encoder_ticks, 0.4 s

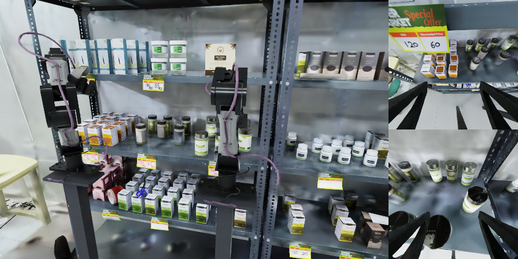R joints 2 63 28 4 -4 -2, 344 -290 161, 86 8 -50, 10 -100 0, 86. L joints 41 36 59 -63 33 26, 192 356 308, 84 1 -54, 0 -100 -2, 90. Camera -730 -366 477, 93 22 -31, 23 -97 0
2065,2762,2370,2097,2008,2025,86,2516,2463,2723,1333,2425,2347,90

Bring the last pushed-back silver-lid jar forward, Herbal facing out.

2167,2881,2385,2204,2362,2226,87,2516,2463,2723,1333,2425,2347,90
